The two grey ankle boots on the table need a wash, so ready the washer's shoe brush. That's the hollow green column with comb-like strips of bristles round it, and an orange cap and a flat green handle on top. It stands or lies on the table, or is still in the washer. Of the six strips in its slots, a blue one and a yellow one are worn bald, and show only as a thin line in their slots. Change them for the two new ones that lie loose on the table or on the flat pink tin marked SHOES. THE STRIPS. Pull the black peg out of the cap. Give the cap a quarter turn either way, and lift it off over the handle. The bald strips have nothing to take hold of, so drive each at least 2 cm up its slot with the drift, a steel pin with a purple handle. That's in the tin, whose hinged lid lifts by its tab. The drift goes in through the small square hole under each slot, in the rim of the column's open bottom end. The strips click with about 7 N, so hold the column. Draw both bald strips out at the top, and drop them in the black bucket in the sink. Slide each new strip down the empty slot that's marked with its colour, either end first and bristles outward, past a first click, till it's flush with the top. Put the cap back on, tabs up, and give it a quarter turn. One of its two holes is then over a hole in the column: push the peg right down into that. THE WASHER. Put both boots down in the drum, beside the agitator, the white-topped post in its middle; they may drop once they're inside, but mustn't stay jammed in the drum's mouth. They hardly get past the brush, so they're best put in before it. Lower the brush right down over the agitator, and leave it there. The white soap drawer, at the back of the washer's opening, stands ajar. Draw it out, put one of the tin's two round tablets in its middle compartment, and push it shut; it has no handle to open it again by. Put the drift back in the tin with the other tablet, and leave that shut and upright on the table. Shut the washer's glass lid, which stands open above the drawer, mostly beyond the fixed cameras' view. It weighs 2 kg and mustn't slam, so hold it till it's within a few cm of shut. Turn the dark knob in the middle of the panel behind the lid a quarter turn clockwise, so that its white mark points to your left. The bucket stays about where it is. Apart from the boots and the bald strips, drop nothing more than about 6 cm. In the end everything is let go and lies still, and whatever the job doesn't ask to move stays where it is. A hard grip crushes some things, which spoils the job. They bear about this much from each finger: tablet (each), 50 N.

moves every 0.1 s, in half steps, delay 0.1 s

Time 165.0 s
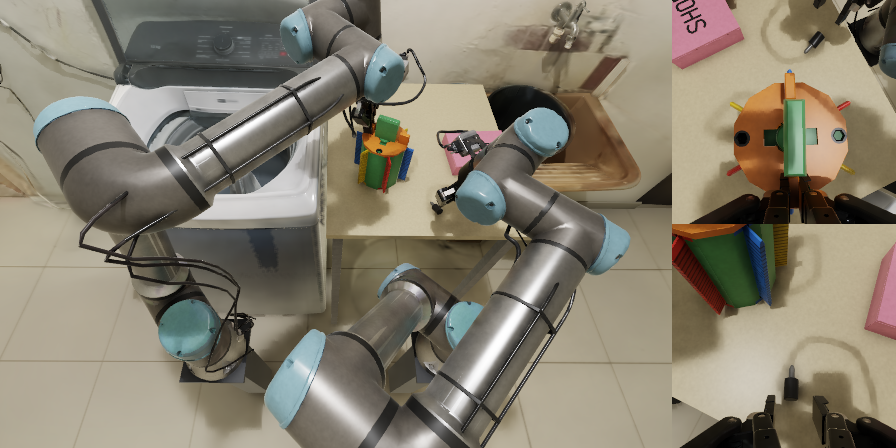C559 R570666368488595527592500540037 L523647407516599493457500410010

hold
hold
hold
R497512503498504501500 L500500500500500500520
R496524507498508501500 L500500500500500500520
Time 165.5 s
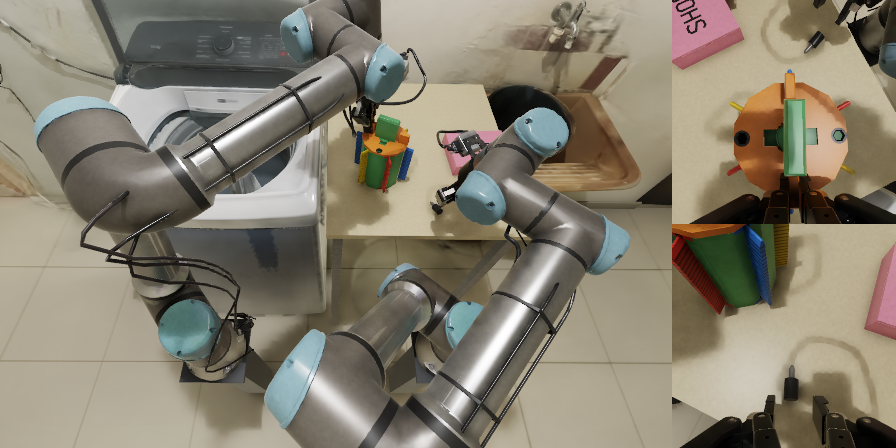C559 R570666368488595527592500540037 L523647407515599493457500410010

R495540512498512501500 L500500500500500500520
R494550514500514500500 L500500500500500500520
R494552514500510500500 L500482500500500500515
R494552514500508500500 L500464500
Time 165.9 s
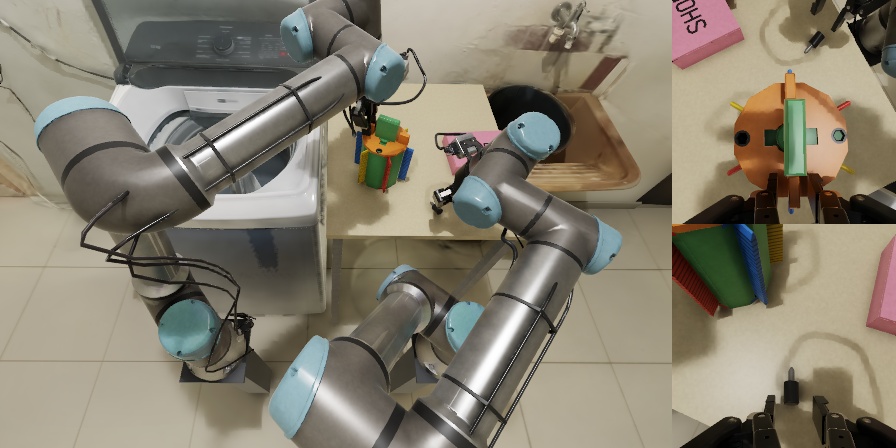C559 R569670369490596527593500536037 L523647407516599493457500410030

R496550514 L491428497502516501511
R496548514 L481398493504530505511
R495544512 L462392486511564509512
R495538510 L446394481515594514512
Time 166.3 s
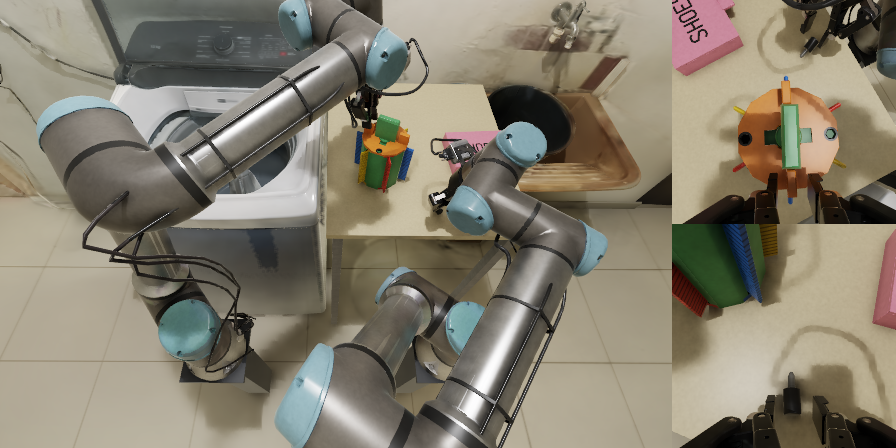C559 R569676371490596528594500534037 L523640407515599493453501412033

R496530507 L439412477518606518505
R497520505 L437428477518610518500
R499512502500500500464 L446444481515594514500
R498508501500500500464 L456456484512576513500
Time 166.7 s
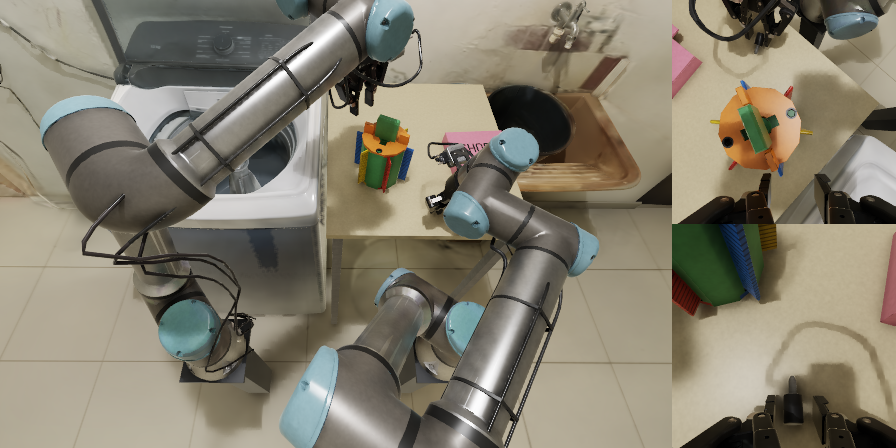C559 R568680372490596528594500533037 L516629405506600496422502438042

R500504500500500500464 L467468487509556510500
L474476491508542506500
R500500500500500500478 L483484492506528505500
R500500500500500500483 L490488495502516501500
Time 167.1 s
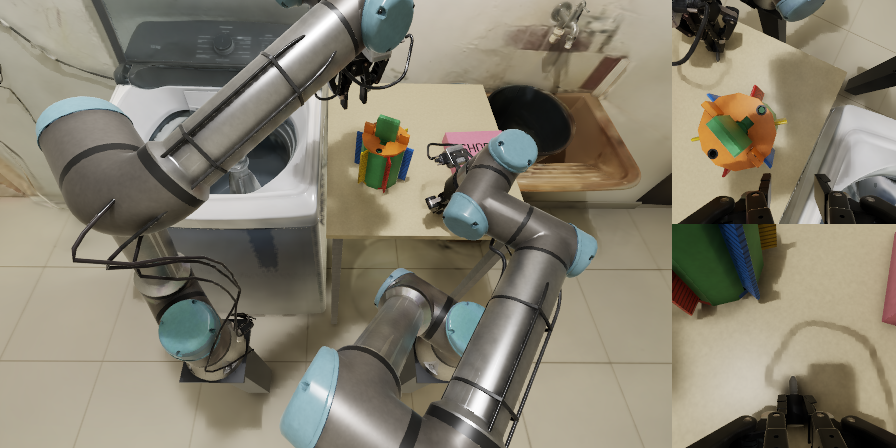C559 R568680372490596528594500533018 L512625404501600499408500460042

R500500500500500500483 L494494495502510501500
R500500500500500500483 L497496497
L498496499
hold
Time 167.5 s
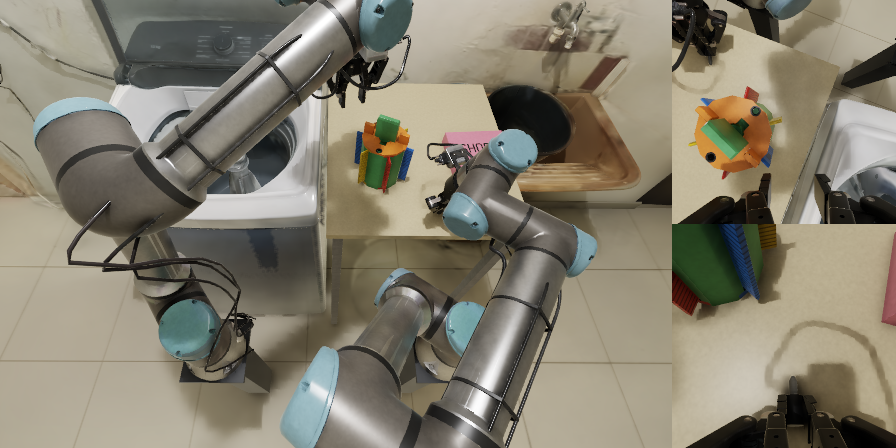C559 R568680372491596528594500533018 L511624403500600500406500465042

hold
hold
hold
hold
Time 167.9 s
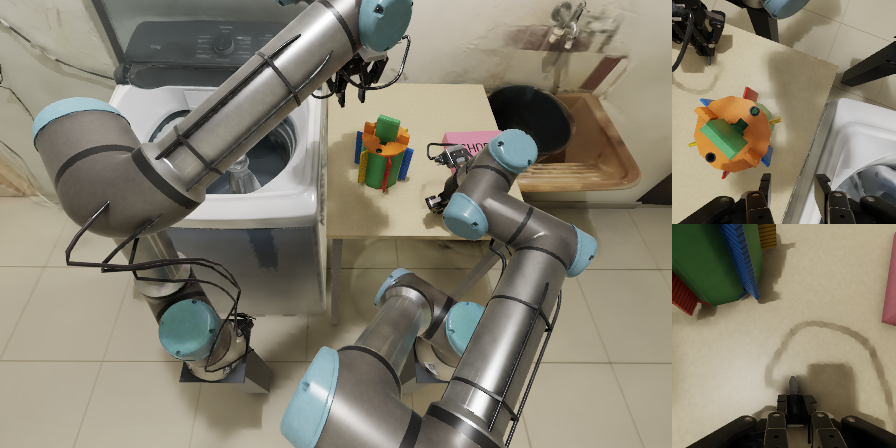C559 R568680372491596528594500533018 L511623403500600501406500466042

hold
R499484498 L500502500500506500500
R499468498 L500502500500514500500
R499434511490504501490 L500502500500532500500
R500402527484508501490 L500500500500548500500
R500376563461520501490 L500500500500578500500
R499360596442530503490 L500500500500604500500
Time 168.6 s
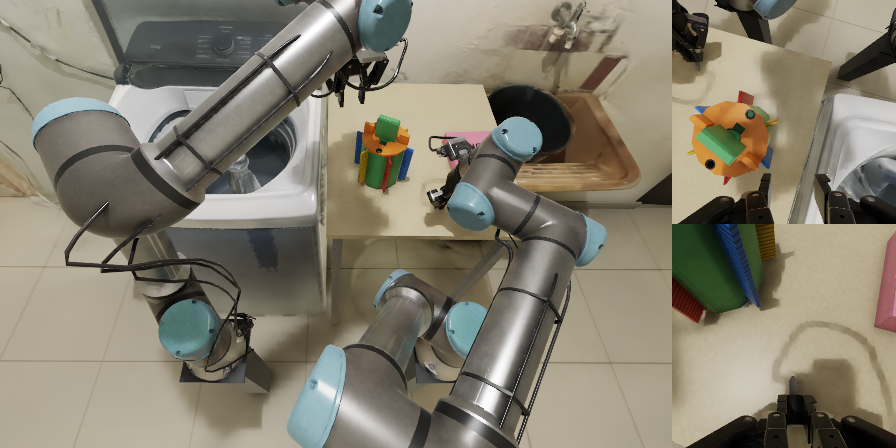C559 R568674373490596525595501532017 L511624403500600500403500477042

R499352621428538503490 L500500500500632500500
R496348641417542502490 L500500500500652500500
R477352647406548501490 L502500499500666500500
R457354649398552501490 L502500501500674500500
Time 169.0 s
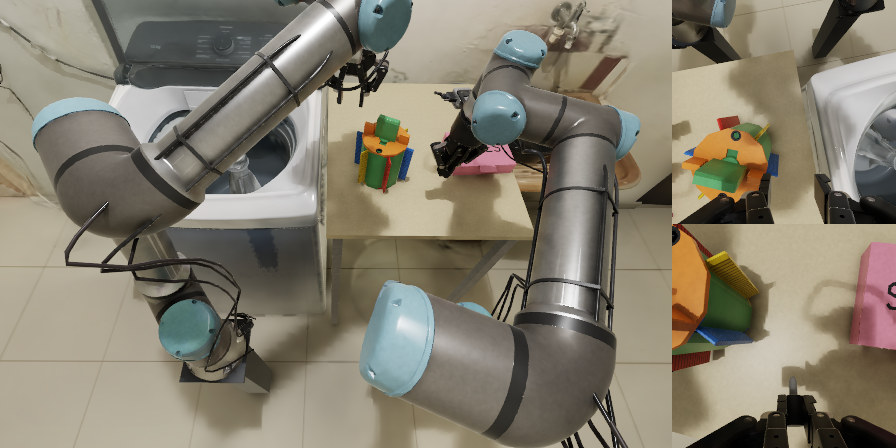C559 R568656386490599499598510516017 L511624403500600501404500528042

R419368635390556502490 L502500501500678500500
R386382622384558503490 L502500501500682500500
R361400602384558503490 L501500502500678500500
R342414587386558503490 L501500502501674502500
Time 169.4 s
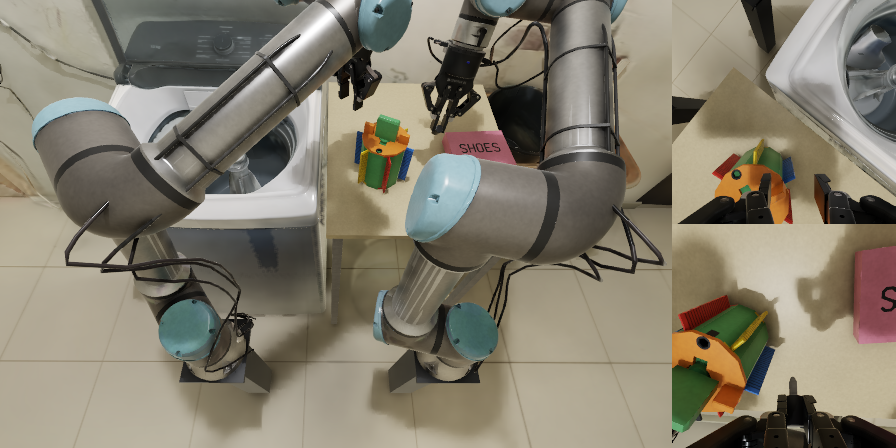C559 R560640403483589458598513488017 L511624403500600501445500584042

R359446565404548501490 L501500502501658502500
R379476549421540501490 L501500502501640502500
R417504531446526500490 L502500501500610500500
R447522518466516500490 L502502501500582500500
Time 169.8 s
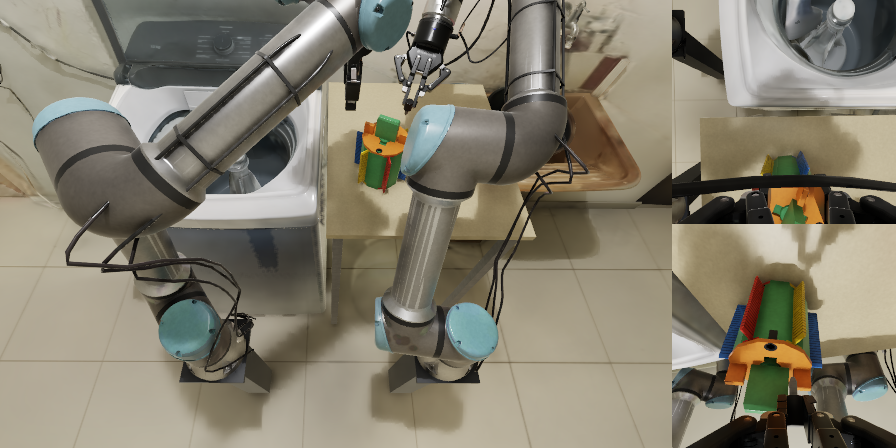C559 R543632412470565430593504464017 L510623403500600501509499600042

R472520510481510499490 L502502501500558500500
R487516504492504500490 L502502501500542500500
R494508502 L502502501500528500500
R498504501 L502502501500516500500
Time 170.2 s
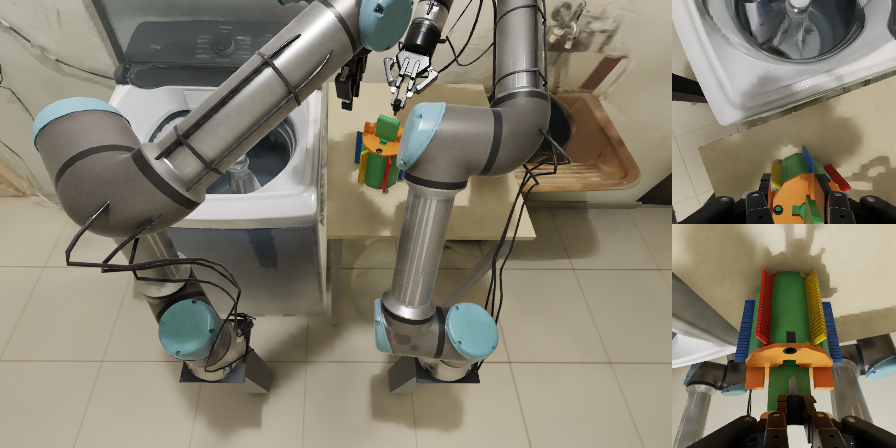C559 R538635413467558426591500459017 L510623403500600501537499593042

L502502501500508500500
hold
hold
hold
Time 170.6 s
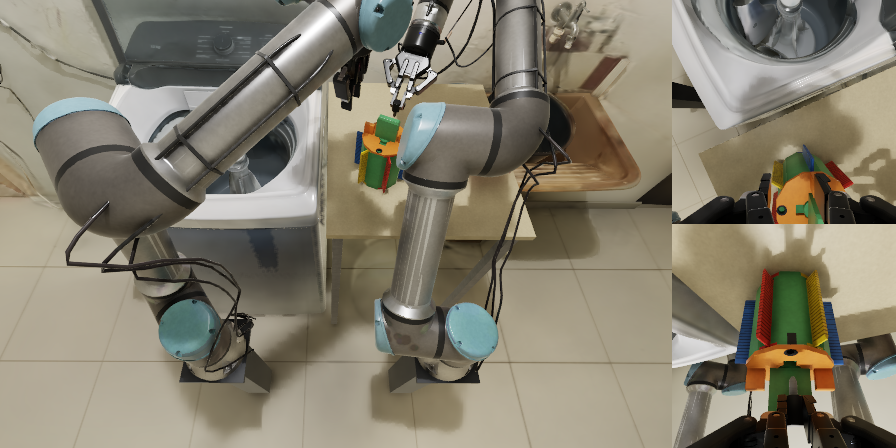C559 R538635413466557425591500459017 L511623403500600501542499591042

R500508500
R500518500
R500526500
R500528500
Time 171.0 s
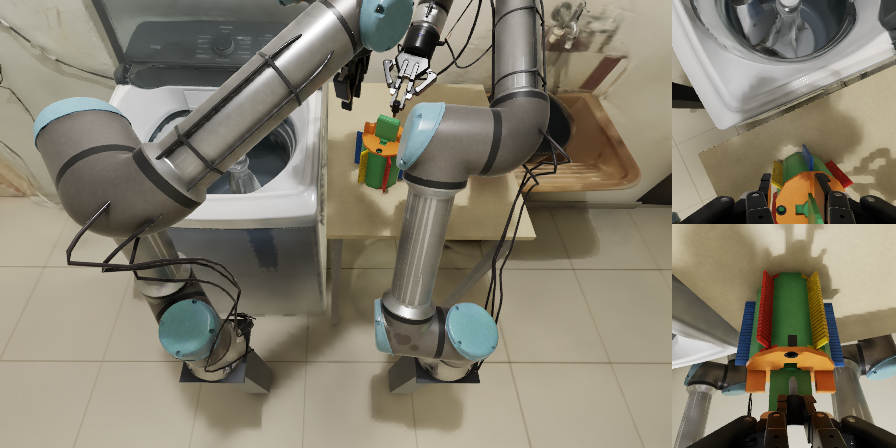C559 R538636414466557425591500459017 L511624403500600501542499591042

R499526498
R499526498
R499526498
R499526498
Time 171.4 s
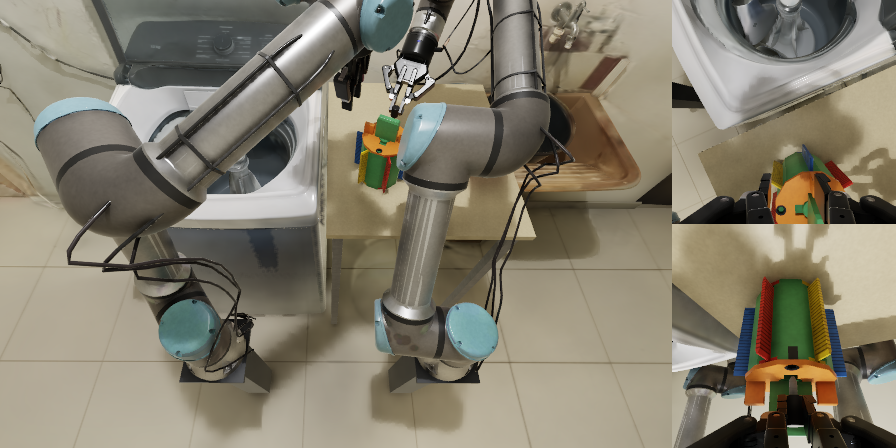C559 R538640414466557425591500459017 L511624403500600501542499591042

R499526498
R499526498
R499524498
R499522498
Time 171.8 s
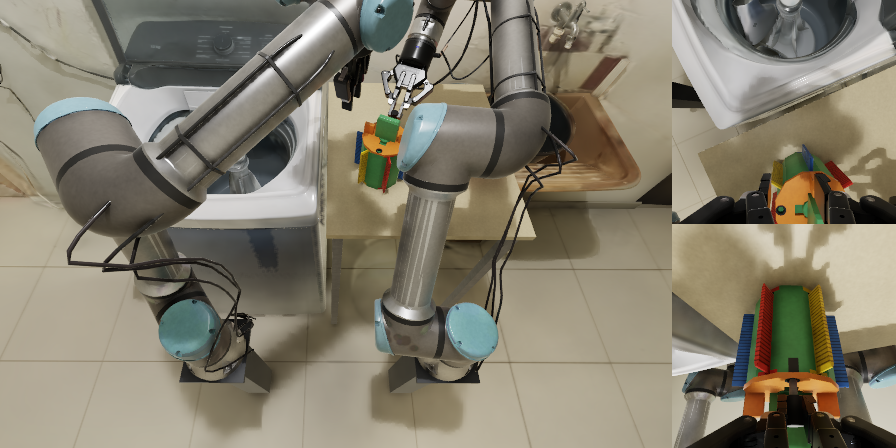C559 R538643414466557425591500459017 L511624403500600501541499591042

R499516498
R499512498
R499506498500500500519
R500502500500500500519
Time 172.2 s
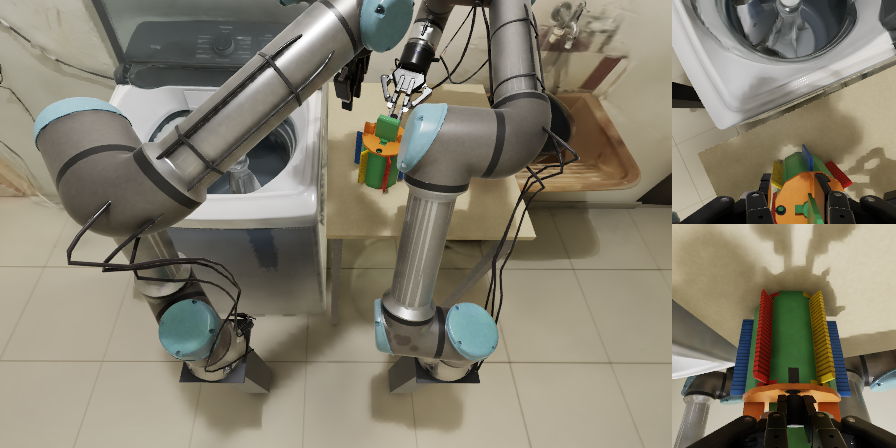C559 R538646414466557425591500459017 L511624403500600501541499591042

R502500499500500500519
R502498499502500499519
R502498499502500499512
hold
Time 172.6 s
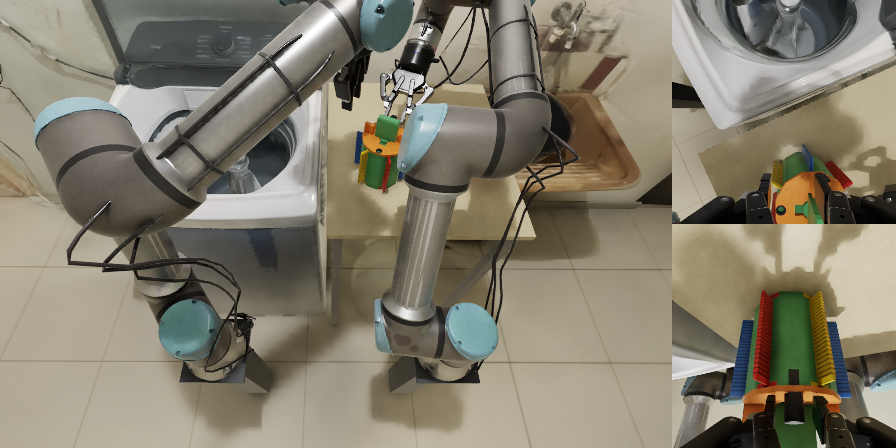C559 R538646414466557425591500459037 L511624403500600501541499591042

hold
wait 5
R503488510 L515502500
R508474519 L531502499
R525456549515496508524 L566506499
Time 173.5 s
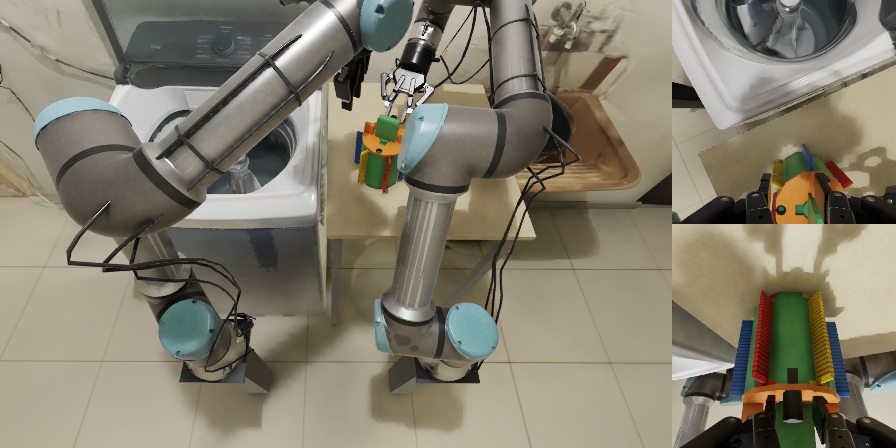C559 R538645414466558426591500459036 L511624403500600501542499591042

R543446575530492518524 L600510499500502500500
R567456605565482537524 L615514499
R586470627593474554524 L621514499
R605478642621462562510 L604514500
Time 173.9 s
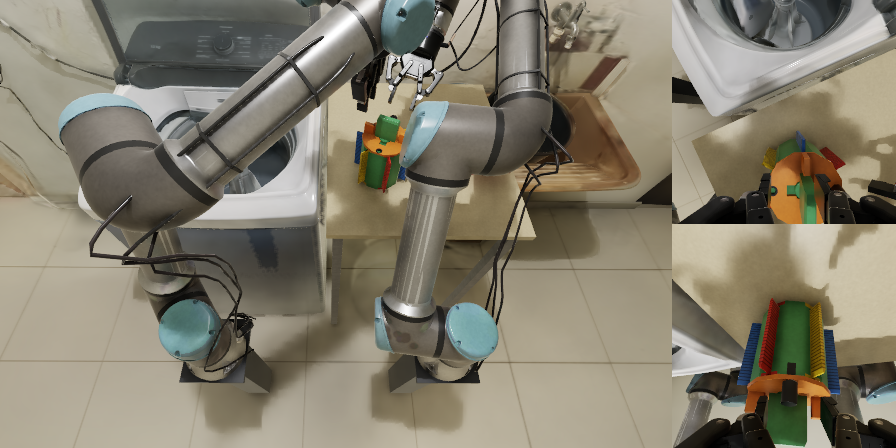C559 R543640422464564432592512462056 L521624403500600501542499591042

R620476650638454565500 L585512500
R633464646648442556500 L556508500
R642452641653436544500 L535506500
R638442626646436529500 L519504501
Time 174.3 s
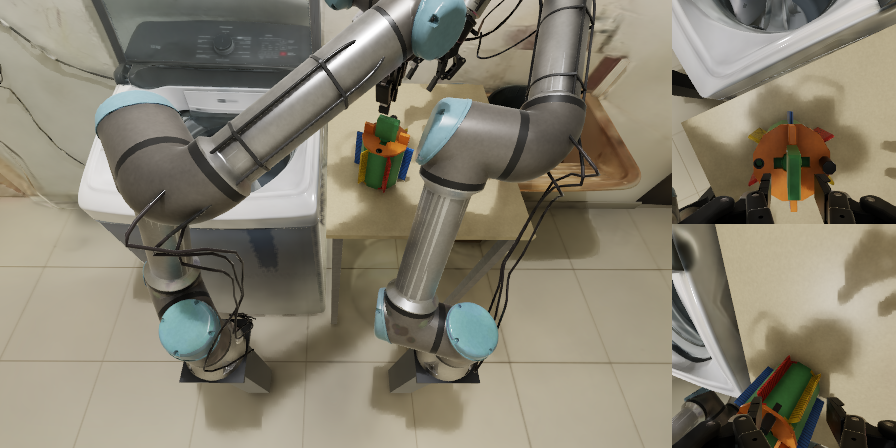C559 R557638439453581465587549495061 L531626403500600501543499590042

R631436609637440518500 L511502501
R612442588615450509500 L504502501
R595448572597458504500
R570460552574470503500
